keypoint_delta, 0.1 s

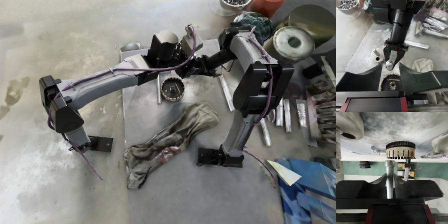R 88 540 317, -72 68 -12, 18 2 -98, 22. L 82 480 313, 81 43 40, 44 -1 -90, 51. Camera 654, -4 98 21, 100 4 0

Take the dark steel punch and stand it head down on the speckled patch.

R500500500504501478496500522 L505502503495503508497503498
